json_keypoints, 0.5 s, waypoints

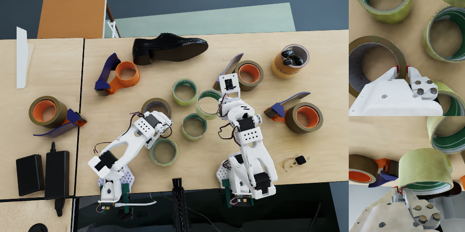R 205 -144 127, 65 9 -75, -14 99 -1, 3. L 160 19 43, 21 -21 -95, -71 -71 0, 12. Camera 6 14 696, 26 -3 -96, -5 -100 2
{"right": {"points": [126.7, -153.9, 217.3, 206.6, -155.2, 127.0, 203.3, -132.2, 126.7]}, "left": {"points": [134.8, 44.4, 157.0, 148.7, 7.3, 42.6, 171.4, 30.0, 42.5]}}

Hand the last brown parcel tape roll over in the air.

{"right": {"points": [126.7, -153.8, 217.2, 206.4, -153.3, 127.0, 203.5, -133.5, 126.8]}, "left": {"points": [137.0, 38.0, 174.4, 151.8, 8.4, 58.6, 165.9, 22.6, 58.5]}}
